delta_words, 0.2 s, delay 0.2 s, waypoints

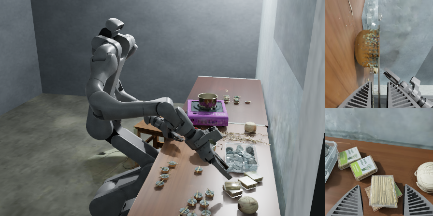R 281 762 1283, 67 75 -1, -1 0 -100, 73. L 113 801 1718, 54 1 -84, 0 -100 -1, 26. Base. Camera 866, 0 34 94, 100 0 0

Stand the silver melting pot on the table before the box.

R right 0 tipaway 0 open 2 L left 15 up 10 away 20 tipnear 1 open 2 B500500501
